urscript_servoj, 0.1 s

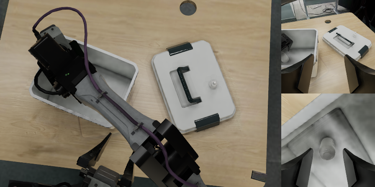R joints 54 135 116 -43 7 12, 334 202 56, 38 32 -87, 64 -77 0, 58. L joints -94 42 15 31 -76 4, 153 36 210, 95 -31 2, -31 -95 -1, 60. Camera 99 -13 949, 23 3 -97, 12 -99 0
servoj([0.9377, 2.3494, 2.0316, -0.7438, 0.1186, 0.2058]) # right
rq_move(85) # right
servoj([-1.6395, 0.7252, 0.2595, 0.5379, -1.3204, 0.0776]) # left
rq_move(79) # left

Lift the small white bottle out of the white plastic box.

servoj([0.9381, 2.3468, 2.0207, -0.7431, 0.1127, 0.2096]) # right
rq_move(119) # right
rq_move(78) # left
